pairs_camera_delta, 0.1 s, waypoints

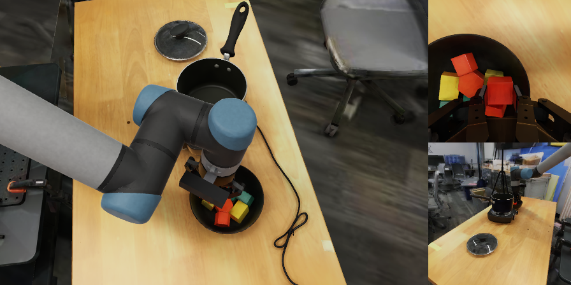R -9 107 756, -14 49 86, -89 -45 11, 34. Camera 795, 0 -46 -89

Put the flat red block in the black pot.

position x=+0 y=-9 z=-17 rotation rx=-0.1 ry=+0.0 rz=-0.1 grip=-34
